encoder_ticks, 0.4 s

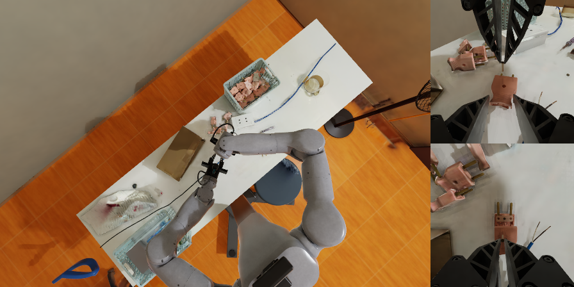R joints -33 -47 11 -95 162 -32 -77, 392 -149 76, 0 1 -100, -95 -32 -1, 4. L joints 23 -67 39 -90 -74 -17 20, 372 -110 37, 43 -75 -50, -86 -50 0, 28. Camera 394 -83 1129, 3 -5 -100, -65 -76 1
1670,1517,2175,971,3892,1684,1168,4,2306,1280,2492,1025,1201,1860,2273,28

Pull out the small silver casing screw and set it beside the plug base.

1671,1518,2175,970,3892,1684,1168,0,2298,1304,2502,996,1213,1855,2283,21
